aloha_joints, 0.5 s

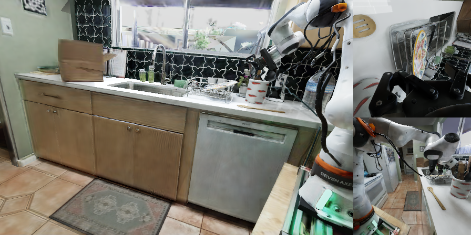R joints -23 13 -35 -100 63 121 -7, 493 527 223, -10 75 -66, -14 64 75, 88. Camera -706 108 278, 73 60 -33, 65 -75 9
[-0.401, 0.235, -0.610, -1.744, 1.099, 2.115, -0.131, 1.00]

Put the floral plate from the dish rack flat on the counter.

[-0.421, 0.292, -0.610, -1.688, 1.178, 2.156, -0.056, 1.00]
